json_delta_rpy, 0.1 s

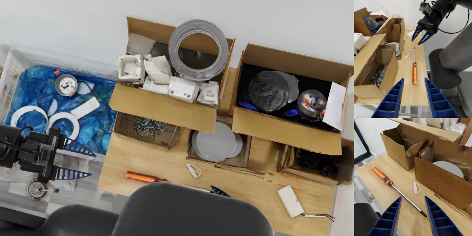R 158 -67 72, 61 61 -50, 71 -71 0, 43. L 164 212 152, 3 -93 -36, -100 -3 0, 38. Camera 120 -5 1146, 19 4 -98, 23 -97 0

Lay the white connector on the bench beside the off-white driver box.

{"right": {"position": {"x": 5.8, "y": 3.0, "z": -7.3}, "grip": 0.41}}
